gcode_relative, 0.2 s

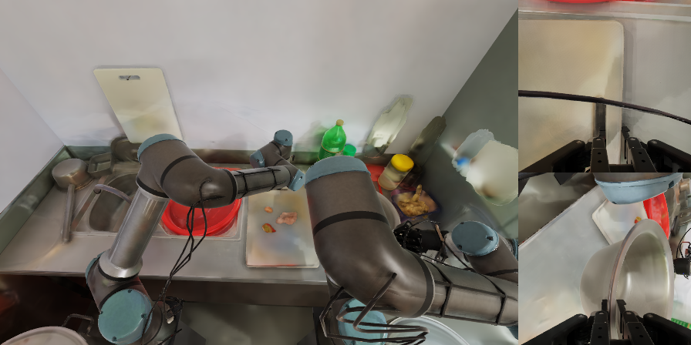R 274 -483 182, 50 51 -70, 49 50 71, 14. L 601 -117 24, 0 -1 -100, 100 5 0, 21. Camera -111 -42 928, 66 2 -75, 3 -100 1

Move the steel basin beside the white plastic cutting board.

T1 G91 G1 X6.3 Y7.3 Z-0.1 A0.0 B0.0 C0.5 S0.1
T2 G91 G1 X-0.4 Y-6.0 Z0.0 A-0.1 B-0.1 C0.7 S0.0
